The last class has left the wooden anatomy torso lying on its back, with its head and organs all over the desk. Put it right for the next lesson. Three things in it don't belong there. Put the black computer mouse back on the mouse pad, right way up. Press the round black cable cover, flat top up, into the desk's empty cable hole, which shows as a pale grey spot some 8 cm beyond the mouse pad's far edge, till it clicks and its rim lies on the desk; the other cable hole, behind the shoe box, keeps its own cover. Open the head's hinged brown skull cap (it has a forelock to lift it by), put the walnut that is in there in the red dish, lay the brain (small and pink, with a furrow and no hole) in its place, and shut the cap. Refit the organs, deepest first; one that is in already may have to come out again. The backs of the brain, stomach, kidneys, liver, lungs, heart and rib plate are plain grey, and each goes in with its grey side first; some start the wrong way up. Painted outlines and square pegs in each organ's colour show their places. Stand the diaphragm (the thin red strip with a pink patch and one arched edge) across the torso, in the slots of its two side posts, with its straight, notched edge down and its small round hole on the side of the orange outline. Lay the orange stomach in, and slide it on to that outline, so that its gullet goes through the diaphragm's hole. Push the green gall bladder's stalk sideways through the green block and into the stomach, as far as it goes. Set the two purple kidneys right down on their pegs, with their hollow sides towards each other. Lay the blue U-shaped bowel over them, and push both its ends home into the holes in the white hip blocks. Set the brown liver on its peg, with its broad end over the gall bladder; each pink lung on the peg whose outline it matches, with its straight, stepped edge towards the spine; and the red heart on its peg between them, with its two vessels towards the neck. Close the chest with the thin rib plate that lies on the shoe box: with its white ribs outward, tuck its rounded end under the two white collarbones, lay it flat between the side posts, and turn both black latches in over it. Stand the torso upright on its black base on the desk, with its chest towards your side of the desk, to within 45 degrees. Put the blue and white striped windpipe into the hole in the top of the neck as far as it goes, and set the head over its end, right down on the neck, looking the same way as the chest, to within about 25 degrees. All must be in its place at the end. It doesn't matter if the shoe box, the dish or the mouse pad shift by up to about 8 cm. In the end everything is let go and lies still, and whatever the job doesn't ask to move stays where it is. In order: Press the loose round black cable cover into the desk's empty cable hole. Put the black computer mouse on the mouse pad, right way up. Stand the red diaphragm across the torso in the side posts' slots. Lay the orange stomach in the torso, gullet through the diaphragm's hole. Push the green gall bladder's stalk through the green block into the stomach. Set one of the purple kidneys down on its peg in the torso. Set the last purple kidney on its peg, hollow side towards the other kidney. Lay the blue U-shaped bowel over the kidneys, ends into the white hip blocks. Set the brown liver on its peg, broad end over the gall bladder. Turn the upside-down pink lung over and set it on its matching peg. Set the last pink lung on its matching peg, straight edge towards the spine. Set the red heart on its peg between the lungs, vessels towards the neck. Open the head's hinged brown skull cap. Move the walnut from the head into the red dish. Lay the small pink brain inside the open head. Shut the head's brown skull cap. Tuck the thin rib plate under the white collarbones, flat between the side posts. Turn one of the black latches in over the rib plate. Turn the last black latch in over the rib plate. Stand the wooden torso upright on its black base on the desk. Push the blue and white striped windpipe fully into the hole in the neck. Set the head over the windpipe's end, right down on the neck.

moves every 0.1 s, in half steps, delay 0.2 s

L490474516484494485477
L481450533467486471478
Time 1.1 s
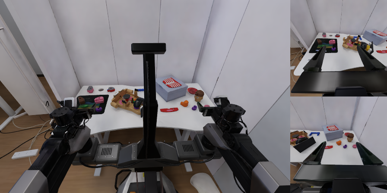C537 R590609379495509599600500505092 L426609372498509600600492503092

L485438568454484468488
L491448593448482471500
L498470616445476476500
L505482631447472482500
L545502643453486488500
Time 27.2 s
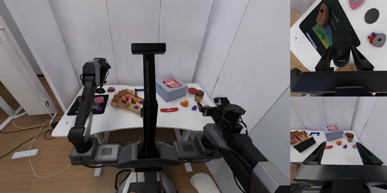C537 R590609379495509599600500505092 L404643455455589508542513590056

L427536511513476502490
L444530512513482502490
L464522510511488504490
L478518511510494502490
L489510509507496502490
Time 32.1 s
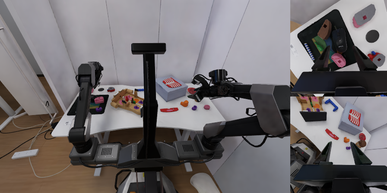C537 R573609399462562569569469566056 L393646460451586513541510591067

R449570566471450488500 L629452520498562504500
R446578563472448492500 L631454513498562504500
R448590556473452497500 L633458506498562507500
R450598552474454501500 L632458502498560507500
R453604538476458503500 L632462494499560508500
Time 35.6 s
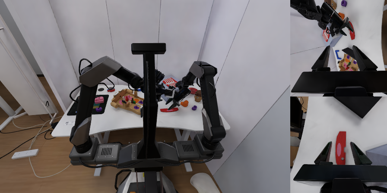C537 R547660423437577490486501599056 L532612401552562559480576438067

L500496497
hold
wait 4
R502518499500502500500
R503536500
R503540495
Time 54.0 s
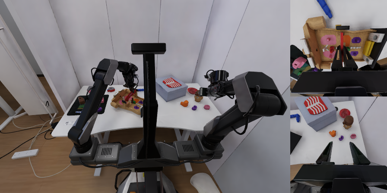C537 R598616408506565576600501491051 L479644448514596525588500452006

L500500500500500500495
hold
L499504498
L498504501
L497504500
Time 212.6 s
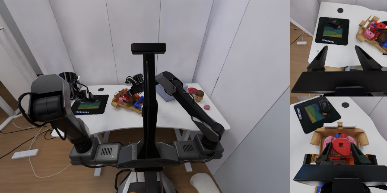C537 R466647448426556537546500589054 L410616398486566574598499519081

R497500497
hold
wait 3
R498502501500502500490
R498504501
R499504498
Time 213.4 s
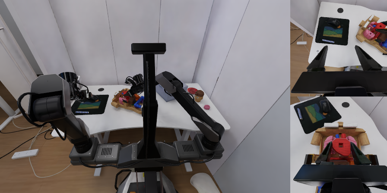C537 R466647448427557538546501589054 L410616398486566574598499519081

R500508500
R500510500
R501508502
R501508502
R501508502
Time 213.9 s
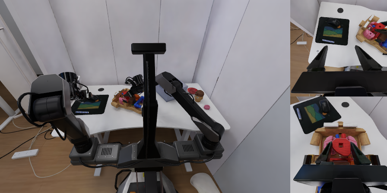C537 R465648448427556538546500589054 L410616398486566574598499519081

R501512502
R501516502
R501522502
R500500500
R500500500500500500490
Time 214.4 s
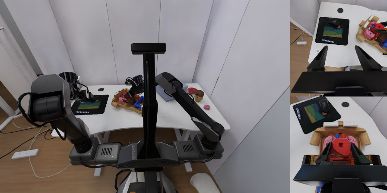C537 R465648448426556539546500589054 L410616398486566574598499519081

hold
hold
R503504500
R504506502
R503508503
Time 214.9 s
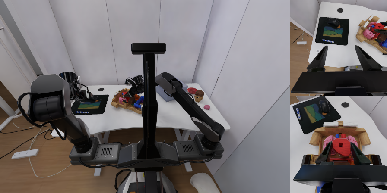C537 R465648448426555539547500588054 L410616398486566574598499519081

R501506504
R498506504
R496508501
R496508498
R497508497
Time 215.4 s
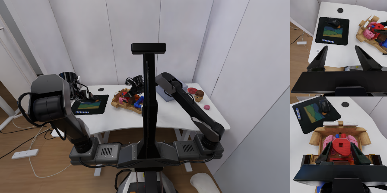C537 R465649448426555539547500588054 L410616398486566574598499519081

R502508496
R503508497
R504508499
R506508500
R506514500
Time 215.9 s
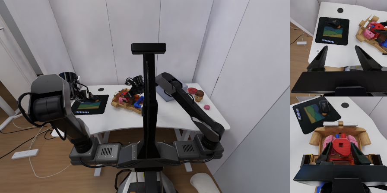C537 R465649448426555539547500588054 L410616398486566574598499519081

R503516500
R503518500
R503518500497500500490
R503516500
R503518500
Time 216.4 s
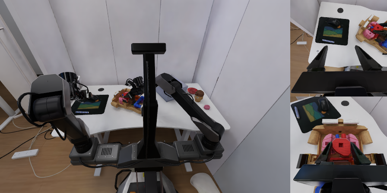C537 R465651448426555539547500588054 L410616398486566574598499519081

R503514500
R503510500
R503508500
R503506500
R503506500
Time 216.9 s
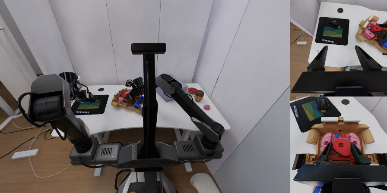C537 R465653448426555539547501588054 L410616398486566574598499519081

R503506500
R503506500
R502506499
R503506500
R503506500
R500504500
R500504500
hold
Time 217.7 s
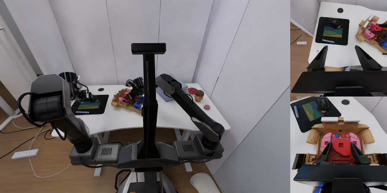C537 R465653448426555539547501588054 L410616398486566574598500519081

hold
hold
hold
hold
R502502499499500498514
R502502499499500498508
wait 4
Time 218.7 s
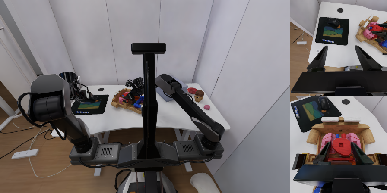C537 R465653448426555538546501589062 L410616398486566574598500519081

R500480500
R500460500
R497442500
R494426502
R491434505505500506500
R488450505508500506500
R490470501505500506500
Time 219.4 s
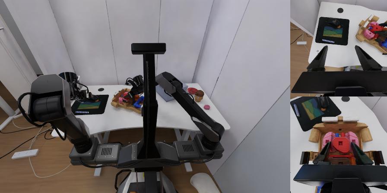C537 R467649448428559537547502588061 L410616398486566574598500519081

R490480498504498505500
R492480499504498505500
R490478501504498505500
R492482499
R494486500
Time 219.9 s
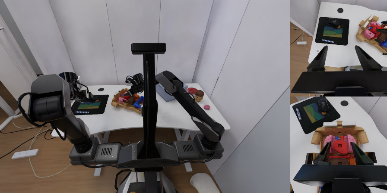C537 R467646448428558538548502588061 L410616398486566574598500519081

R498492501
R498494501
R500496500
hold
hold
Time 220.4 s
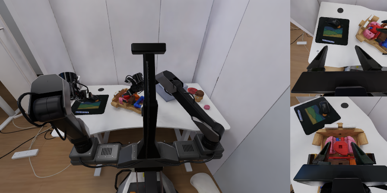C537 R466644448427557538548501588061 L410616398486566574598500519081

hold
hold
hold
R513468499495502494460
R523436499489504488460
R561420503483518478460
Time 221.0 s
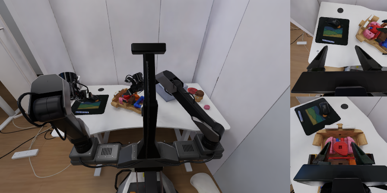C537 R466644448428558538547502588055 L410616398486566574598500519081

R595428505477532470471
R616462502473540466485
R623484507475544466500
R627502506478546466500
R627504509484548469500
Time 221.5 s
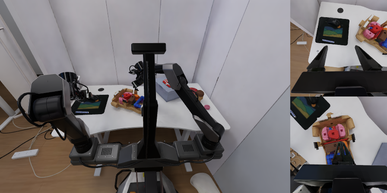C537 R486632447453580538567504574000 L410616398486566574598500519081

R627502509488550471500
R628496510492552473500
R630498512496554474500
R630498512500556473500
R630498509505556475500
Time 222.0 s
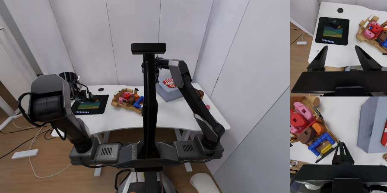C537 R517633449493592539592491538000 L410616398486566574598500519081

R625498510509554477500
R624498511514554477500
R620498513518554479500
R614502509523554480500
R611504509527552479500
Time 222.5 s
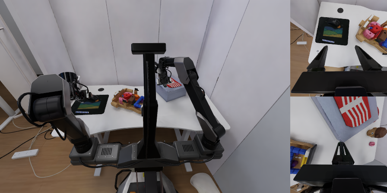C537 R548632452532586541595471487000 L410616398486566574598500519081

R606510506531548481500
R602514501532546482500
R600522496538544483500
R595528494541540483500
R591542482539536484500
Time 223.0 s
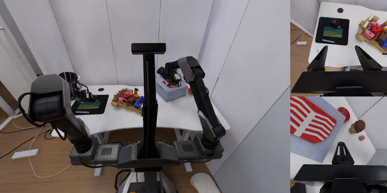C537 R574633454562566542573469439000 L410616398486566574598500519081

R587548478542534484500
R576554471536526487500
R565558468532520488500
R549552471522514492500
R537548476512508495500
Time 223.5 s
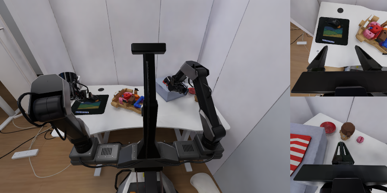C537 R593643451581542542550491414000 L410616398486566574598500519081

R527534485509504498500
R522526489506502498500
R517518496
R517514498
R515508502
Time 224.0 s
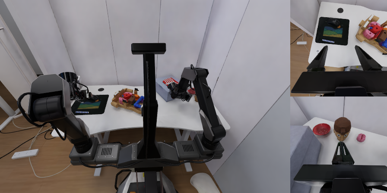C537 R600651447583535543545501411000 L410616398486566574598500519081

R514506501
R508506501
R504504499
R503504497
R503504497
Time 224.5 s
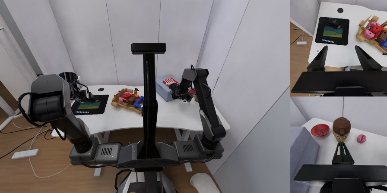C537 R602652448584534542545501411000 L410616398486566574598500519081

R503504497
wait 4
R503504500500498500500
R504506499
R515508502
R523506509
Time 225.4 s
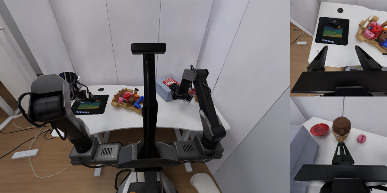C537 R603653448584534543545500411000 L410616398486566574598500519081

R529504512
R529504512500500500500
R517488507
R507472502501500502500
R503462503
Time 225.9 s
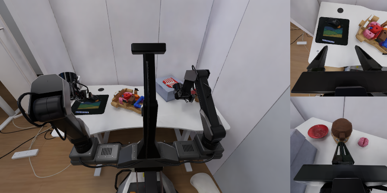C537 R608654450583534543546499411000 L410616398486566574598500519081

R502458506
R505462506
R509462508
R514460509
R515460511
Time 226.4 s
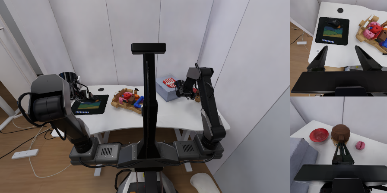C537 R610648450583535543547498412000 L410616398486566574598500519081

R518464511
R519466513
R520466514
R523466514
R524470516
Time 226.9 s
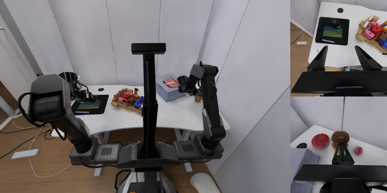C537 R614641453583535543547498412000 L410616398486566574598500519081

R527474516
R529476518
R530478516
R531480518
R531484518
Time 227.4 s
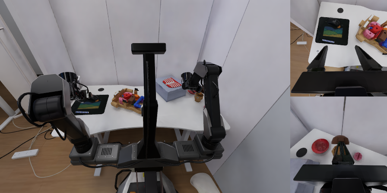C537 R620636456583536543547498412000 L410616398486566574598500519081

R519488513
R507492505
R485494495
R470496487
R461492483
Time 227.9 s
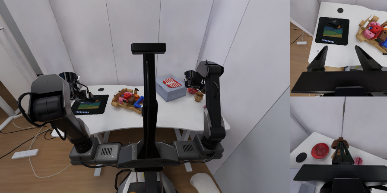C537 R624634458583535543546499411000 L410616398486566574598500519081

R461486483
R475486490
R489490496
R497496497
hold
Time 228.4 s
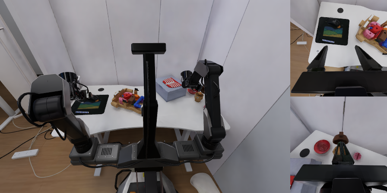C537 R618633455583535544547499412000 L410616398486566574598500519081

R499496498
R500496500
hold
hold
hold
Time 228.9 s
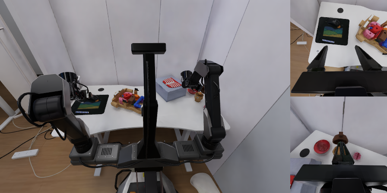C537 R618632455583535543547499412000 L410616398486566574598500519081

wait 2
R501514507492488509540
R503530513484476522540
R509530508484474522534
R511524504486476517515
R504520502489480515500
R503516503493486514500
R503514500497492505500
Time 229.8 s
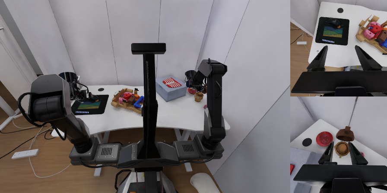C537 R617639458566552554564499423044 L410616398486566574598500519081

R506516498
R503516497
R502516499
R502512499
R503508500
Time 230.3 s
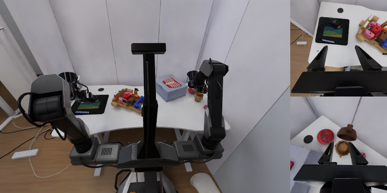C537 R617641458561555557567501426044 L410616398486566574598500519081

R503504500
R503504500
R503504500
R503504500
hold
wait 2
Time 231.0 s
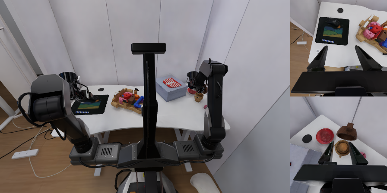C537 R618642458561556556567500426044 L410616398486566574598500519081

hold
R506510492498502501500
R511520485
R509530486
R505532493
R500528497
R500524497
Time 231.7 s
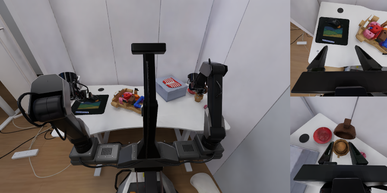C537 R619645456562556556567501425044 L410616398486566574598500519081

R500518497
R500514497
R500510497
R499510498
R499506498
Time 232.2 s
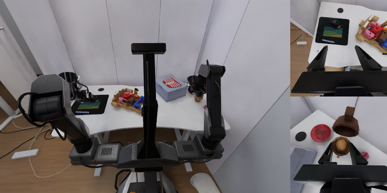C537 R619650456561556555567501425044 L410616398486566574598500519081

hold
R500500500500500500477
R500500500500500500477
R500500500500500500487
R500500500500500500491
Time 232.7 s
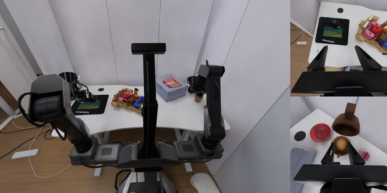C537 R619651456561556555567500425033 L410616398486566574598500519081

R500500500500500500491
R500500500500500500491
R500500500
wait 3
R500476500
R498452501
R486438512494500500490
R474434522492498499490
R456450535475494495490
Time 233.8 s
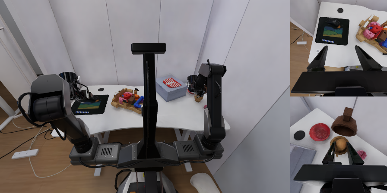C537 R619647455562558553567498426031 L410616398486566574598500519081

R447462543461492492490
R446478557455486494490
R453494559451484495490
R479498561458480507490
R499494562465476520490
